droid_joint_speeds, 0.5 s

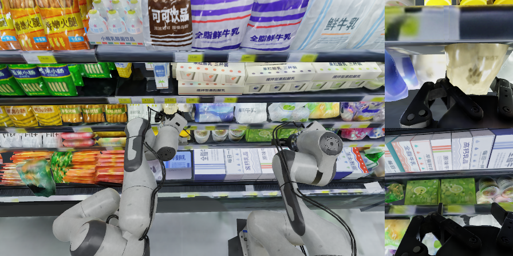R joints -4 -63 -6 -161 -4 127 -9, 350 -425 605, 48 -1 -88, -3 100 -2, 87. L joints 38 -49 -68 -151 25 184 -75, 510 110 577, 90 9 -42, -9 100 1, 68. Camera -134 -28 1462, 52 2 -85, 7 -100 2

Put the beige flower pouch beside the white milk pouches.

[0.00, 0.00, 0.00, 0.00, 0.00, 0.00, 0.00, 0.01, 0.00, 0.01, 0.00, 0.01, 0.01, 0.00, 0.00, 0.00]
